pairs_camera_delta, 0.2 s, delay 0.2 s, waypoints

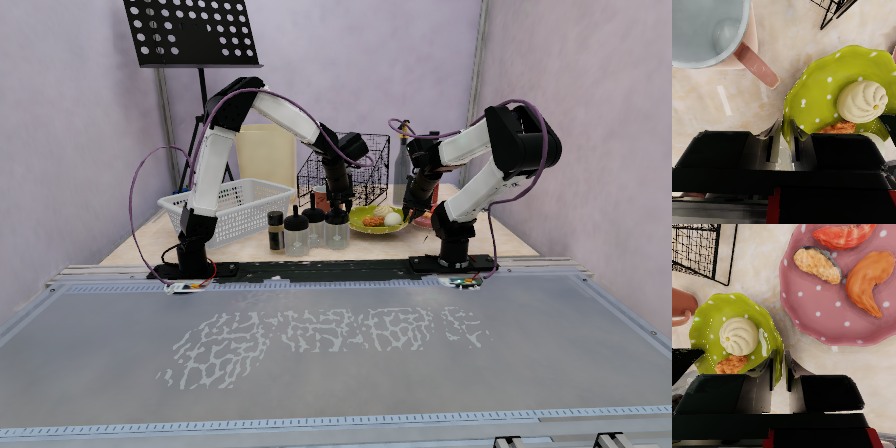R 208 -22 1111, -10 42 90, 95 30 -4, 11. L 25 -26 1126, 18 59 78, 98 -12 -13, 12. Camera 429, -1 -93 -36

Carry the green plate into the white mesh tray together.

R: position x=-1 y=-95 z=-33 rotation rx=+0.4 ry=-3.0 rz=-5.0 grip=-11 | L: position x=+1 y=-96 z=-35 rotation rx=+0.8 ry=-0.5 rz=+0.4 grip=-12
